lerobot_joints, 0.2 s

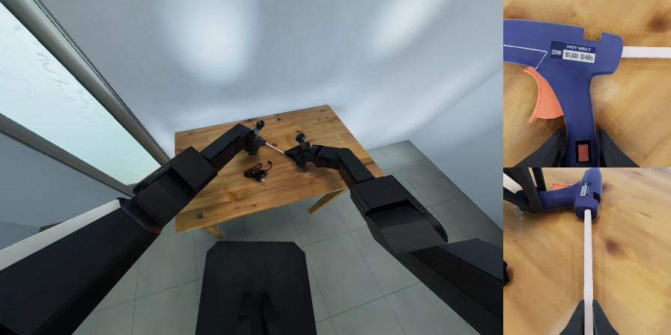R joints -27 19 21 -51 -7 50 6, 627 -132 23, 47 72 -51, 84 -54 0, 6. L joints 39 -5 -48 55 31 -1 -60, 649 23 20, 30 -21 -93, -57 -82 0, 27. Torso joints 52. Base. Camera 218 25 585, 51 1 -86, 1 -100 0
{"right_j1.pos": -27.4, "right_j2.pos": 18.8, "right_j3.pos": 21.3, "right_j4.pos": -51.5, "right_j5.pos": -7.3, "right_j6.pos": 50.3, "right_j7.pos": 6.1, "right_grip.pos": 6, "left_j1.pos": 38.8, "left_j2.pos": -5.4, "left_j3.pos": -48.2, "left_j4.pos": 54.5, "left_j5.pos": 31.4, "left_j6.pos": -1.0, "left_j7.pos": -59.5, "left_grip.pos": 27, "t1.pos": 51.8, "forward.pos": 0.0, "left.pos": 0.0, "turn_left.pos": 0.0}

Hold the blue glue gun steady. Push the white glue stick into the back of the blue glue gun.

{"right_j1.pos": -27.6, "right_j2.pos": 18.5, "right_j3.pos": 21.5, "right_j4.pos": -50.9, "right_j5.pos": -7.1, "right_j6.pos": 50.1, "right_j7.pos": 6.0, "right_grip.pos": 0, "left_j1.pos": 38.7, "left_j2.pos": -5.5, "left_j3.pos": -48.3, "left_j4.pos": 54.5, "left_j5.pos": 31.3, "left_j6.pos": -1.3, "left_j7.pos": -59.3, "left_grip.pos": 0, "t1.pos": 51.8, "forward.pos": 0.0, "left.pos": 0.0, "turn_left.pos": 0.0}
